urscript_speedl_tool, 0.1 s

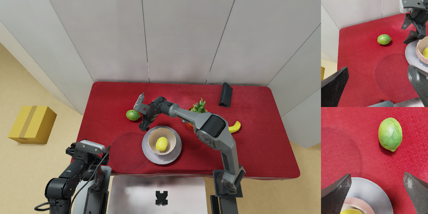R -86 852 411, -35 93 13, 35 0 94, 90. L -269 707 226, 14 58 80, 97 10 -24, 100. Camera 962, 0 87 50, 100 0 0

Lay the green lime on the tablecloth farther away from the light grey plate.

speedl(in_tool([0.053, 0.035, 0.049, -0.02, 0.12, -0.19]), a=5) # right
rq_move(24) # right
speedl(in_tool([0.000, 0.000, 0.000, 0.00, 0.00, 0.00]), a=5) # left
rq_move(0) # left
